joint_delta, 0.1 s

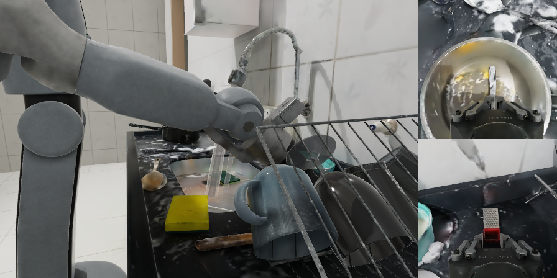R joints -68 36 14 86 71 -19 29, 534 -560 12, 70 -32 -64, -41 -91 0, 31. L joints 27 -30 28 -81 -9 12 67, 455 268 17, 1 -43 -90, -100 -1 0, 9. Camera 105 -843 245, 41 89 -20, 91 -42 0

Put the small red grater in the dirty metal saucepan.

R489488510526515494517469 L500500501496504505498539
